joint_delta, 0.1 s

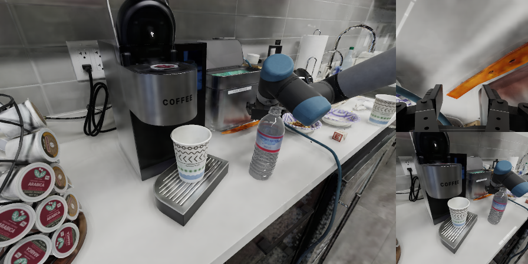R joints -178 -52 90 -155 -121 -134, 753 36 51, 40 -50 -76, 78 63 0, 42. Camera 333 630 357, 72 -50 -48, -56 -83 1

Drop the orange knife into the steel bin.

R499529477468480486501
